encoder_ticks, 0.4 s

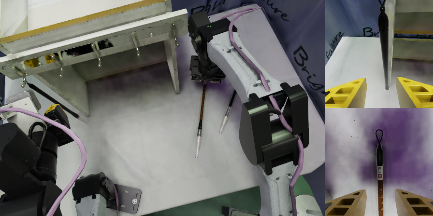R joints 30 132 114 -68 2 27, 407 -4 50, 8 0 -100, 5 -100 0, 31. L joints 27 23 47 -51 -7 0, 157 335 265, 73 52 -45, 56 -83 -5, 32. Camera 60 -6 719, 31 17 -93, 20 -97 -11
2391,3554,3346,1278,2074,2357,31,2358,2310,2587,1467,1963,2045,32

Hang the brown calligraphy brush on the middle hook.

2392,3558,3309,1322,2074,2358,32,2367,2317,2596,1437,1975,2039,32
